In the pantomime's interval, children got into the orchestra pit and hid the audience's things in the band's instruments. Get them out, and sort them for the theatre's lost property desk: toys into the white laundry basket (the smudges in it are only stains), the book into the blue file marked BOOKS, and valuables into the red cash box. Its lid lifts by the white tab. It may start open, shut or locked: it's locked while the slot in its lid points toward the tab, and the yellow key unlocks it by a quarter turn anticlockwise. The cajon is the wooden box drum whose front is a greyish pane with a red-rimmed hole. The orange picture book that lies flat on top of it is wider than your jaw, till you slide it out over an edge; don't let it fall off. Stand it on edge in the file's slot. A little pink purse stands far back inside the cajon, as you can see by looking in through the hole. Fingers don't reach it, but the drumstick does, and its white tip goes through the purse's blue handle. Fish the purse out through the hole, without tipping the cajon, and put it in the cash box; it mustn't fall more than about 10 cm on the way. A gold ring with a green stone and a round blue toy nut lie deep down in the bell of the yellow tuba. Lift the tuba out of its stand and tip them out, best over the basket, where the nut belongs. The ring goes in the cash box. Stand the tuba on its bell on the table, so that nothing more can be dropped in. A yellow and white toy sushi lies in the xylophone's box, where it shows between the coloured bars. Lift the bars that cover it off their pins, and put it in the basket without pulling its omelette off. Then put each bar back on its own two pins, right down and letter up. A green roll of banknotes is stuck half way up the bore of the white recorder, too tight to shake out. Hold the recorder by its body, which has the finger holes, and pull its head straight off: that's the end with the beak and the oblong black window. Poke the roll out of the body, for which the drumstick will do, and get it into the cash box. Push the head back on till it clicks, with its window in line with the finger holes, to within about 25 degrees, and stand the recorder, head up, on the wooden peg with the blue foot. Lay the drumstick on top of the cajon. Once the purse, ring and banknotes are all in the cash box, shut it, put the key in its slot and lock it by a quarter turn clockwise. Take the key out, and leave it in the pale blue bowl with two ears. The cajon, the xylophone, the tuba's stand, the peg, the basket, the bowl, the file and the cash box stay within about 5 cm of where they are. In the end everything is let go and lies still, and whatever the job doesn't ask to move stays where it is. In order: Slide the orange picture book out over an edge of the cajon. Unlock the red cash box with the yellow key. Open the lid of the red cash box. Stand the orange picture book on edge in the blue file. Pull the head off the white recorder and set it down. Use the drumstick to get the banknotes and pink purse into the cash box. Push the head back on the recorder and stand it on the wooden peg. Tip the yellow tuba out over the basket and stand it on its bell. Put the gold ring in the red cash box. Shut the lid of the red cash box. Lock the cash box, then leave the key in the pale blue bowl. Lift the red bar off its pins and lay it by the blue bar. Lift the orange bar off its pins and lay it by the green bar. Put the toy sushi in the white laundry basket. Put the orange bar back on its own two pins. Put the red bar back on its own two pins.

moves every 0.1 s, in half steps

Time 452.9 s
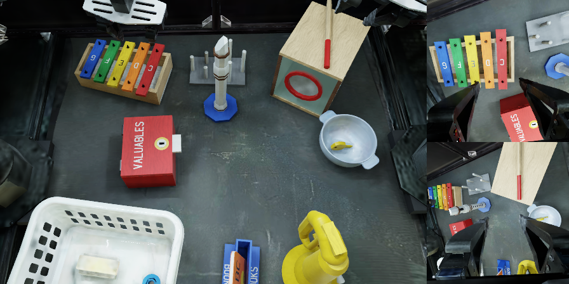C564 R550611361476588542592534482045 L455651387504597524598502478059

L506492499
L506492499
L506494499
L506496499
hold
